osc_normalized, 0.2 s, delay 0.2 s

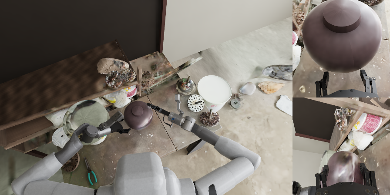R 487 -61 262, 59 79 -15, 19 -32 -93, 72. L 390 105 218, 40 -63 -67, -84 -54 1, 72. Camera 16 -21 1210, 49 -2 -87, -7 -100 -2

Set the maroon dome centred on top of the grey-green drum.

[-0.007, 0.119, 0.133, -0.005, -0.005, 0.003, -1.00, -0.008, 0.125, 0.130, 0.000, 0.000, 0.000, -1.00]
